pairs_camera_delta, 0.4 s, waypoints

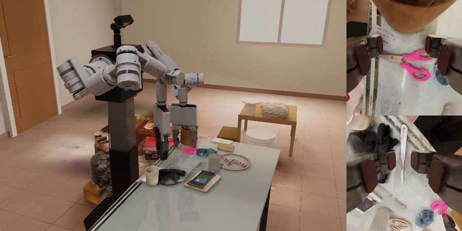R -61 219 1776, -1 94 35, -31 -33 89, 41. L 77 180 2066, 6 85 53, 97 9 -24, 102. Camera 895, 0 -94 -34

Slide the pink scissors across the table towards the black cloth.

R: position x=+0 y=+0 z=+0 grip=-1 | L: position x=-2 y=+1 z=-4 rotation rx=-0.5 ry=+0.7 rz=+0.5 grip=-1
